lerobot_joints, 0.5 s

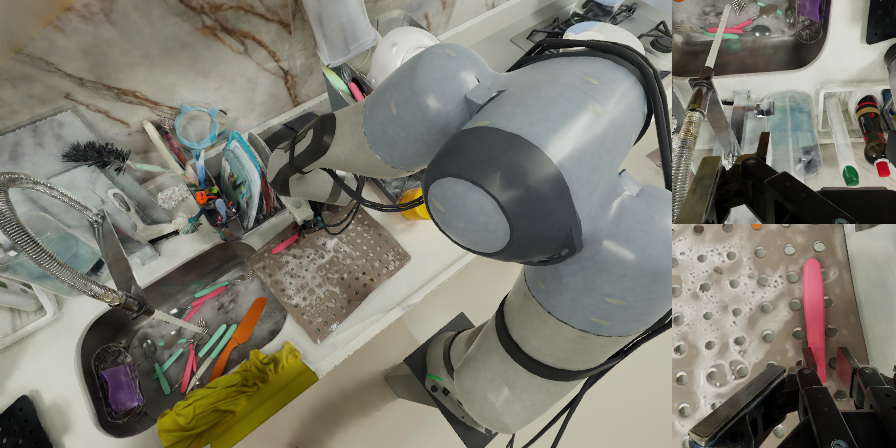R joints 1 18 6 -135 45 148 57, 491 -182 232, 0 42 -91, 100 0 0, 23. L joints 5 -63 5 -159 2 125 9, 346 352 594, 48 2 -88, 2 100 3, 88. Camera 131 -47 1014, 36 -26 -90, -58 -81 0
{"right_j1.pos": 0.8, "right_j2.pos": 17.8, "right_j3.pos": 6.1, "right_j4.pos": -135.4, "right_j5.pos": 45.0, "right_j6.pos": 147.7, "right_j7.pos": 56.7, "right_grip.pos": 26, "left_j1.pos": 4.6, "left_j2.pos": -63.3, "left_j3.pos": 5.5, "left_j4.pos": -158.7, "left_j5.pos": 1.9, "left_j6.pos": 124.7, "left_j7.pos": 9.0, "left_grip.pos": 100}

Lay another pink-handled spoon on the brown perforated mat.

{"right_j1.pos": 6.0, "right_j2.pos": 9.7, "right_j3.pos": 7.4, "right_j4.pos": -137.4, "right_j5.pos": 31.0, "right_j6.pos": 147.9, "right_j7.pos": 54.6, "right_grip.pos": 26, "left_j1.pos": 4.6, "left_j2.pos": -63.3, "left_j3.pos": 5.5, "left_j4.pos": -158.7, "left_j5.pos": 1.9, "left_j6.pos": 124.7, "left_j7.pos": 9.0, "left_grip.pos": 100}
